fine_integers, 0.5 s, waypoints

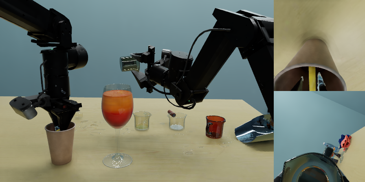R 483 19 226, 60 75 27, 40 2 -92, 54. L 242 191 86, 0 -1 -100, 69 72 0, 19. Camera -332 -7 320, 97 2 -23, 2 -100 0
48312,1894,22629,-13198,2406,-8328,5409,24194,19105,8609,11759,29103,-90,1863

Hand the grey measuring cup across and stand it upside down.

48332,1860,22586,-13150,2419,-8290,1288,27988,17026,15317,12958,26084,-236,5814
